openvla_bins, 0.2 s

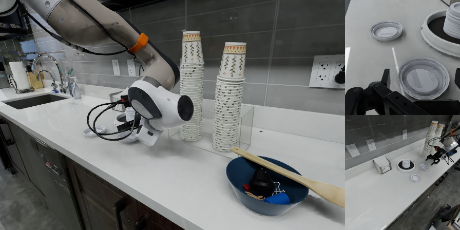R -174 45 732, -62 18 76, 73 -22 65, 88. Camera 358, -5 -94 -34

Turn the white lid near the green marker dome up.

130 133 121 129 124 127 255
